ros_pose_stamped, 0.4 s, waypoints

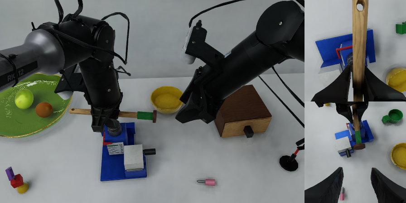R 338 -36 179, 13 57 -81, 96 -27 -3, 44. L 370 117 114, 9 -1 -100, 99 -14 9, 15. Camera 8 25 540, 69 0 -72, -3 -100 -3
right_pose: {position: {x: 0.3384, y: -0.0364, z: 0.1787}, orientation: {x: -0.761, y: -0.571, z: -0.236, w: 0.198}}
right_gripper: {position: 0.0435}
left_pose: {position: {x: 0.3703, y: 0.1167, z: 0.1139}, orientation: {x: 0.753, y: 0.656, z: 0.030, w: 0.034}}
left_gripper: {position: 0.0146}

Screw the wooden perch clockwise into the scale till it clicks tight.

right_pose: {position: {x: 0.3075, y: -0.1495, z: 0.1709}, orientation: {x: -0.901, y: -0.323, z: -0.272, w: 0.100}}
right_gripper: {position: 0.0489}
left_pose: {position: {x: 0.3714, y: 0.1159, z: 0.0854}, orientation: {x: 0.853, y: 0.522, z: 0.008, w: 0.008}}
left_gripper: {position: 0.0123}
